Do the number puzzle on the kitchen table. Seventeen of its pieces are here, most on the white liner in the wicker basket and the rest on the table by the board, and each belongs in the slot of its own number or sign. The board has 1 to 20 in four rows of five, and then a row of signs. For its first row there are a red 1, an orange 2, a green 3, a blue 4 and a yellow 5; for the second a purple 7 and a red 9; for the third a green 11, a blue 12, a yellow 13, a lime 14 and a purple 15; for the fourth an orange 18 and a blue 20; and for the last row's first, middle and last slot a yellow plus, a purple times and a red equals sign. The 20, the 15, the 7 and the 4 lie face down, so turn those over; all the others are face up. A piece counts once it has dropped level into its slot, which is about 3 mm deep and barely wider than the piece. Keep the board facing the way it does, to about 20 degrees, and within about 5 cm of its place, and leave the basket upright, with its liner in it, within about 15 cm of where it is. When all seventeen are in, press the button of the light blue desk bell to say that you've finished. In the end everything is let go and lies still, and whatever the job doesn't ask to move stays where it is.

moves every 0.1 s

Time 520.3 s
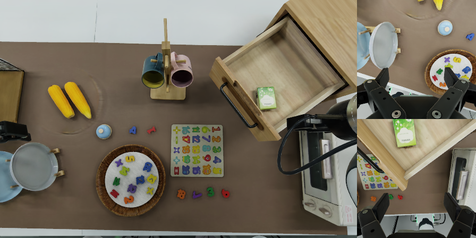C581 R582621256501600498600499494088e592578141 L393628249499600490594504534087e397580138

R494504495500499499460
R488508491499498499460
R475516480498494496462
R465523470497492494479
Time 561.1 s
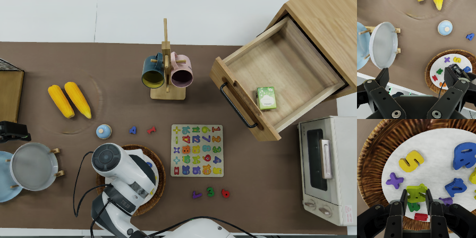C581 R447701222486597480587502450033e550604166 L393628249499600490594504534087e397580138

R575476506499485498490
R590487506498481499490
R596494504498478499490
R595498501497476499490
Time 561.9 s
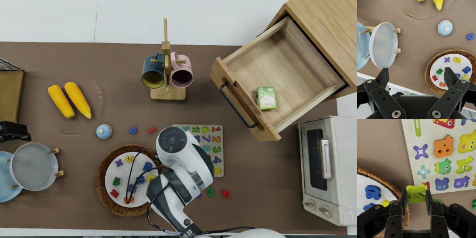C581 R498698229497597476599500485033e570588159 L393628249499600490594504534087e397580138

R563504499498483501490
R553507500498486500490
R546508501499488500490
R535511502500491501490
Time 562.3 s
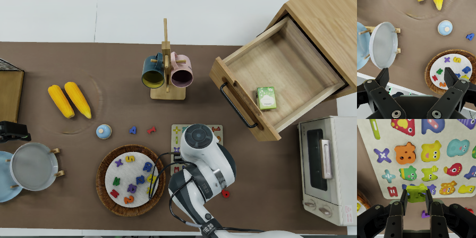C581 R515702228500596473600499496033e575585156 L393628249499600490594504534087e397580138

R526513503500492501490
R514514504501494501490
R506514504501495501490
R500511504501496501490
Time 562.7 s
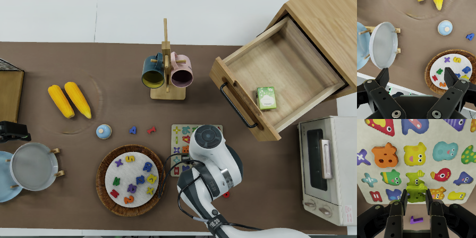C581 R521706228501596473600499499033e577585156 L393628249499600490594504534087e397580138

R497509505501497501490
R496506506501497501490
R495505507501497501490
R495504507501497501490
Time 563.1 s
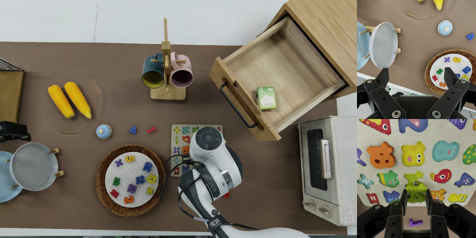C581 R522708227500596473600499499033e577585156 L393628249499600490594504534087e397580138

R494503507501497501490
R494502507500497501490
R494502507500497501490
R494501507500497501490
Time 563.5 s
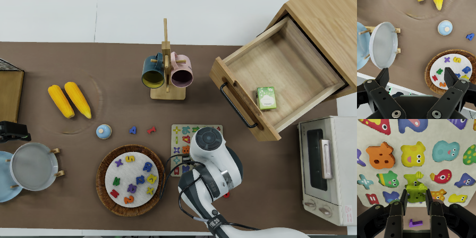C581 R522708227500596474600499499033e577585156 L393628249499600490594504534087e397580138

R494501507500497501490
R494501507500497501490
R494501507
R495501506
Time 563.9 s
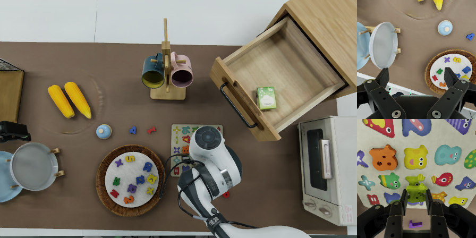C581 R521708229500597474600500502033e576585157 L393628249499600490594504534087e397580138

R496500504
R498500501
hold
R501499498
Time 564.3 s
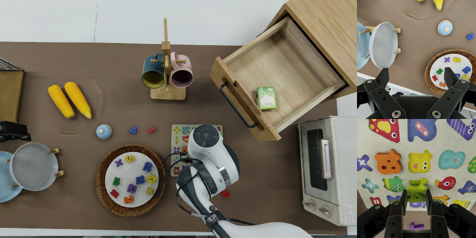C581 R520709230500597474600501502033e576586158 L393628249499600490594504534087e397580138

R502498498
R502498498
R502498498
R502498498
R502498498
R502498498
R502498498
R501498499
R501498499
hold
R501500501
R502501504
R501503504
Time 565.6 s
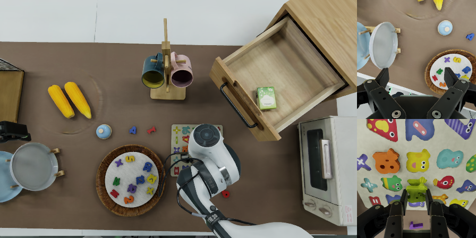C581 R520709230500596474600500502033e576586158 L393628249499600490594504534087e397580138

R501504503
R500504502
R499505502
R499505502
R499505502
R499505503
R499505503
R499506503
R499505503
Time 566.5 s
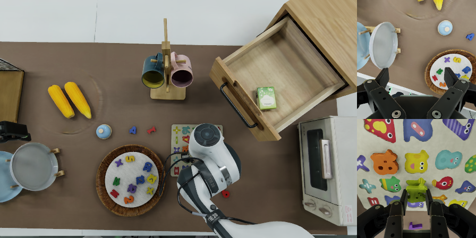C581 R521709230501596473600500502033e576586158 L393628249499600490594504534087e397580138

R499504504
R499503504
R499502504
R499501503
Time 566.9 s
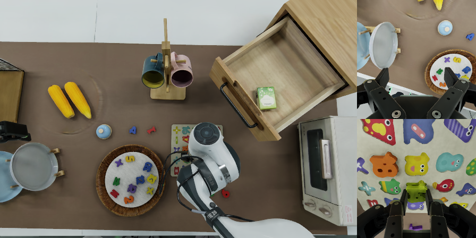C581 R521710230500596473600500502033e576587159 L393628249499600490594504534087e397580138

R500501502
hold
hold
hold
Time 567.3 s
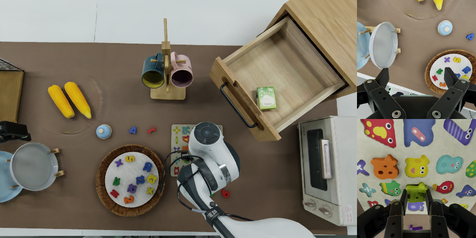C581 R521710231500596473600500502033e576587160 L393628249499600490594504534087e397580138

R500500499
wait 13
R500500499500500500514
R500500499500500500509
R500499500500500500509
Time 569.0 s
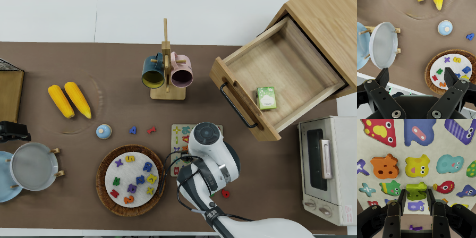C581 R521710231500596473600500502041e576587160 L393628249499600490594504534087e397580138

hold
hold
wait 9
R500496500
R500493500
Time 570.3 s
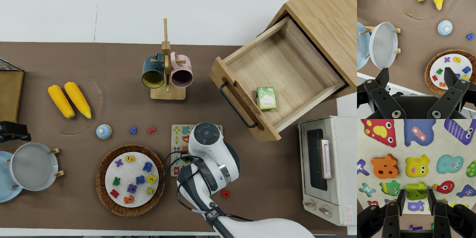C581 R521710231500596474600500502041e576587160 L393628249499600490594504534087e397580138

R500491500501500500500
R500490499502500500500
R501491498505500500500
R501493497508500500500
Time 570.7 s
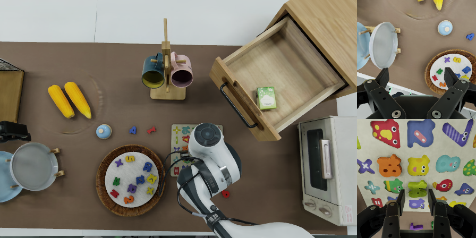C581 R520707232500597477600501503041e576586157 L393628249499600490594504534087e397580138

R502496496511500500500
R503499495513501500500
R504501494513501499460
R504502493513502499460
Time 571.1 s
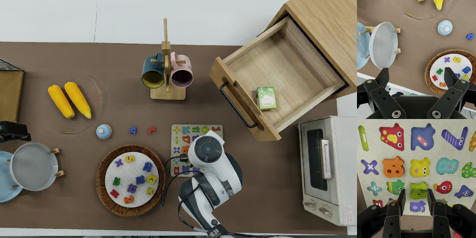C581 R520707233499599489600501504031e577583152 L393628249499600490594504534087e397580138

R504503493511502500461
R504505494509502500478
R505505495507502500494
R505505496505502499500
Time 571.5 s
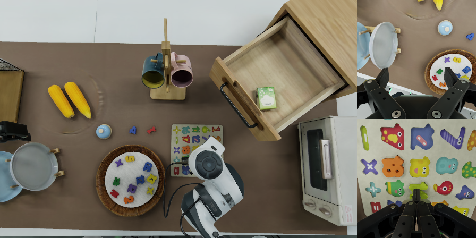C581 R520708232499600498600501504000e578582149 L393628249499600490594504534087e397580138

R504505496503502499500
R503505496
R502505497
R502504497
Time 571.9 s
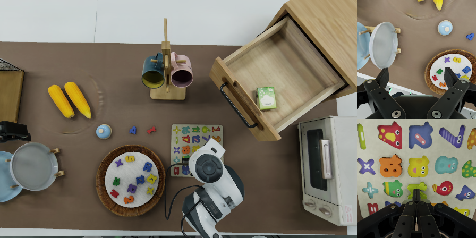C581 R520709232500600500600500504000e578581148 L393628249499600490594504534087e397580138

R501504498
R501505498
R501504498
R501504498
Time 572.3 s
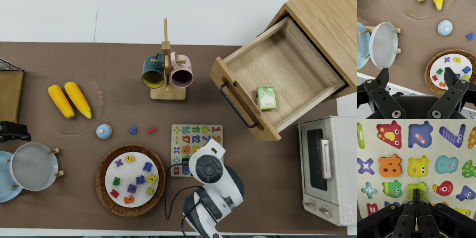C581 R520710231500600500600500504000e578581148 L393628249499600490594504534087e397580138

R501503499
R501503499
R501503499
R500503499
R500502499
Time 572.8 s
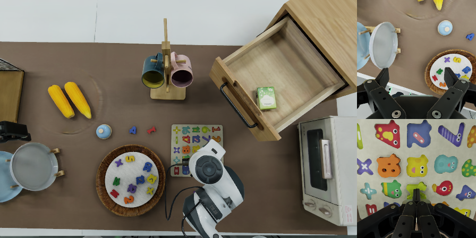C581 R521710231500600500600500502000e578581148 L393628249499600490594504534087e397580138

R500502499
R500502499
R500502499
hold
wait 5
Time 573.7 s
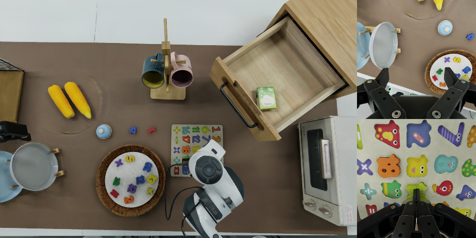C581 R521710231500600500600500502000e578581148 L393628249499600490594504534087e397580138

R500493499500500500540
R500485499500500500540
R490470499499499500540
R481455499498499500535
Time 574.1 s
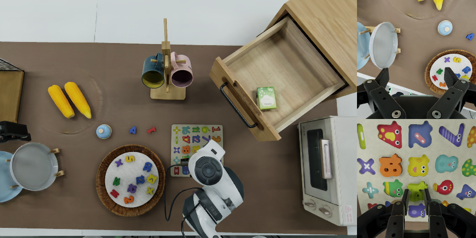C581 R520709231500600501600500502029e578581148 L393628249499600490594504534087e397580138

R456450500496498500522
R434452500494497500509
R416465500492497500500
R407479502490496499500
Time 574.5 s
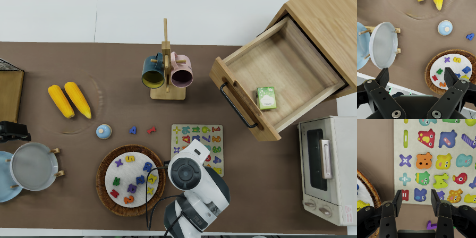C581 R503696230501600499600500506051e574583148 L393628249499600490594504534087e397580138

R407494506489497499500
R410503510489497499500
R418508513490497499500
R424510514491497499500
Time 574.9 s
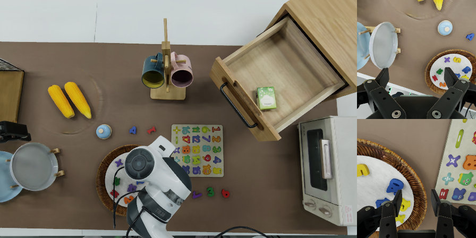C581 R480696229501600492600500510051e564590159 L393628249499600490594504534087e397580138

R432509513492497499500
R438507512493498499500
R446505511494499499500
R452503511495499499500
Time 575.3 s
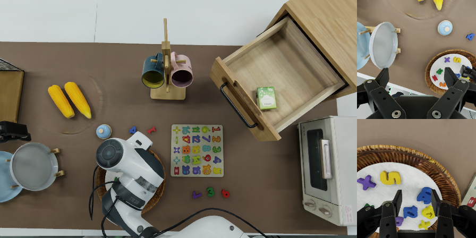C581 R461701231502599487599500513051e552604168 L393628249499600490594504534087e397580138

R461501510496499500500
R467500509496500500500
R476498508497500500500
R482496508497500500500
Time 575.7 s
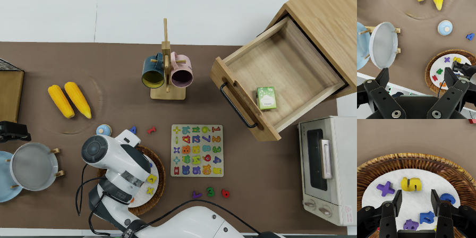C581 R452703232502599485599500514051e546613171 L393628249499600490594504534087e397580138

R489495507
R494493506
R498493505
R499492504
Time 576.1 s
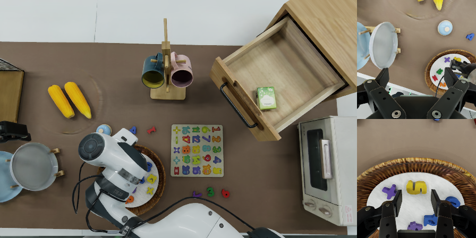C581 R450704233501599485599501513051e544616172 L393628249499600490594504534087e397580138

R500492503
R500493503
R499494503
R499495502
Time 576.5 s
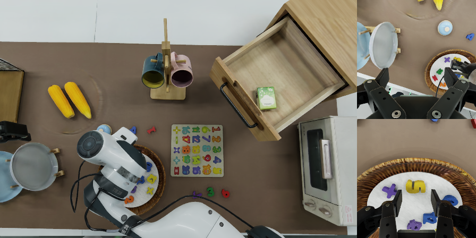C581 R450702233502599484599500513051e543617173 L393628249499600490594504534087e397580138

R499497502
R499498501
hold
hold
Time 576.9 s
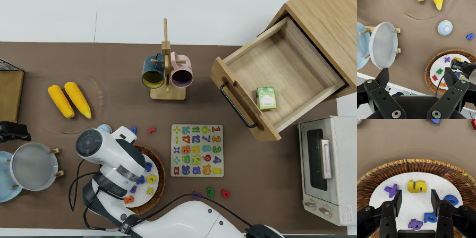C581 R449702234502599483599500513051e543618173 L393628249499600490594504534087e397580138

hold
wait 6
R501505499
R501509499
R501511499
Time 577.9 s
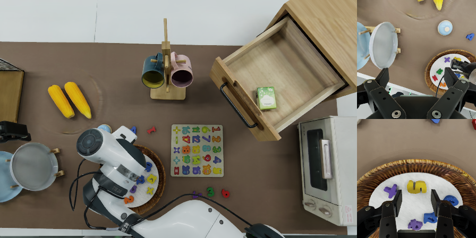C581 R450703234502598483599500513051e543619174 L393628249499600490594504534087e397580138

R501512500
R500512500
R499511501
R499511501
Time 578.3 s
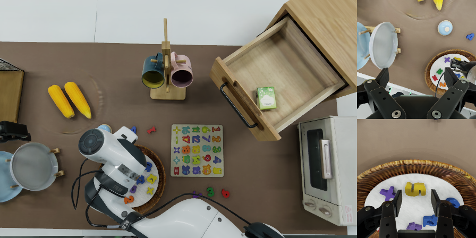C581 R450705233503598482599499514051e543620174 L393628249499600490594504534087e397580138

R498510502
R498509502
R498508502
R498506502
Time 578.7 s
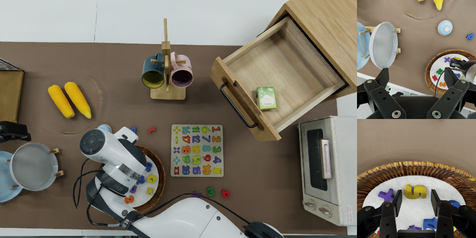C581 R450707233503598482599499514051e543620174 L393628249499600490594504534087e397580138

R498505503
R498504503
R498503503
R498503503
R498503503
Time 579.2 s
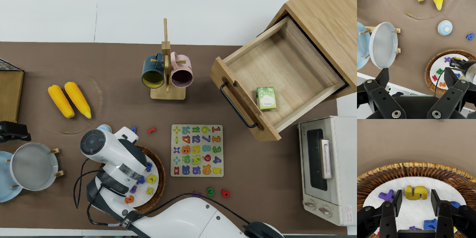C581 R450707233503598482599500514051e543620174 L393628249499600490594504534087e397580138

R499503502
R501502501
hold
R502499500
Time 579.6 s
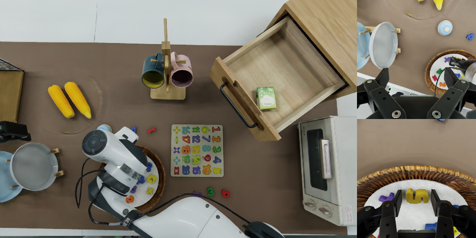C581 R449709234501599483599501514051e543620174 L393628249499600490594504534087e397580138

R502497499
R502497499
R502497499
R502497499
R501498499
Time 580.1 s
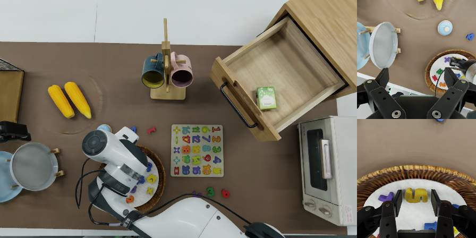C581 R450708234502599483599501514051e543619174 L393628249499600490594504534087e397580138

hold
hold
hold
hold
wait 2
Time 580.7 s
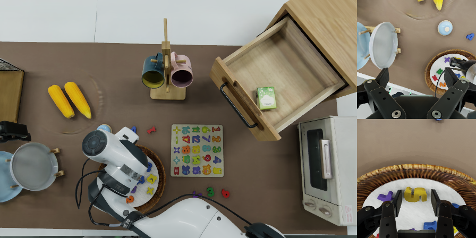C581 R450708234502599483599500514051e543619174 L393628249499600490594504534087e397580138

R499500500500500500460
R499500500500500500460
R499500500500500500460
R499500500500500500464
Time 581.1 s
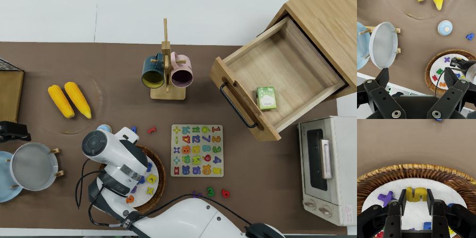C581 R450708233502599483599500514037e543619174 L393628249499600490594504534087e397580138

R499501500500500500464
R499500500500500500464
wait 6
R499492500
R499483500
R510467499500501500490
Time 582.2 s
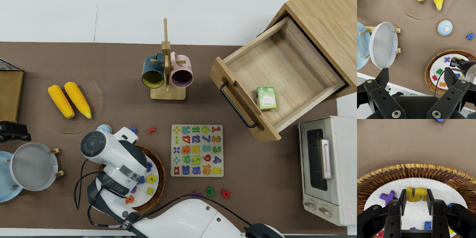C581 R449706234501599484599501514037e544618173 L393628249499600490594504534087e397580138

R523453497499502499490
R552458491498503499490
R577469485497505499490
R597486480497506499490
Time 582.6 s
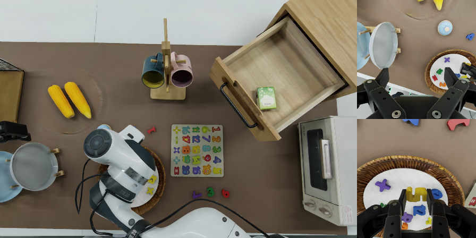C581 R460695235501599485599501511037e551607170 L393628249499600490594504534087e397580138

R607497477498506499490
R611505472499507499490
R611510467499507499490
R608509466499507500490
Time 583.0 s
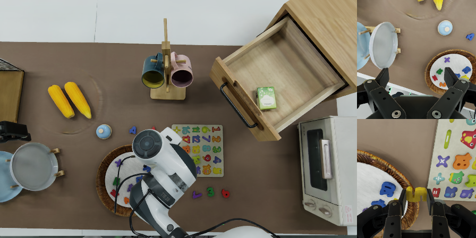C581 R489696231502599483600499504037e566591161 L393628249499600490594504534087e397580138

R604506468500507501490
R596503471501506502490
R589501473501506502490
R579501475502505502490
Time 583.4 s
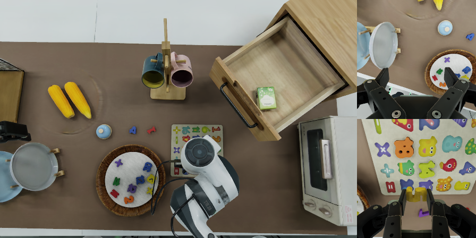C581 R518698225501598482600499497037e578582148 L393628249499600490594504534087e397580138

R571501477502504502490
R560504480502502502490
R553506482501502502490
R538512486
